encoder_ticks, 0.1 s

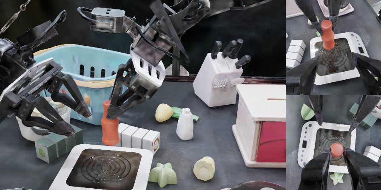R joints 4 19 -1 0 33 0, -50 99 144, -6 61 -79, 100 9 0, 18. L joints -10 -27 72 0 -14 0, -54 158 123, -16 -84 -51, -98 18 0, 58. Camera -593 -6 425, 90 9 -42, 10 -100 0
2093,2264,2041,2043,2425,2052,18,1933,1739,2862,2051,1889,2048,58

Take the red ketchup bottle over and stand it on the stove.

2096,2257,2032,2045,2413,2054,0,1939,1738,2861,2047,1886,2046,58
